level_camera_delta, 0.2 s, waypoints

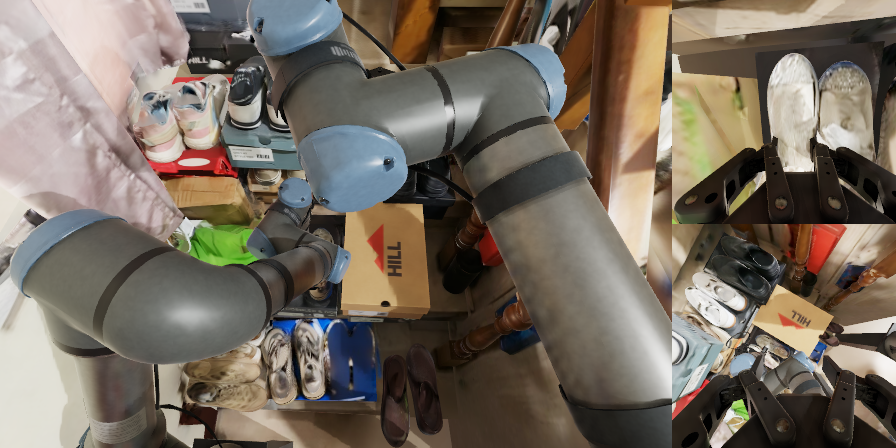R 16 453 339, 18 97 17, 46 7 -89, 78. L -145 935 447, -13 99 1, 99 13 -8, 38. Camera 1355, -2 87 50, 100 2 0

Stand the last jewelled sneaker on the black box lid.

R501500500500500501501 L500505500500500500462
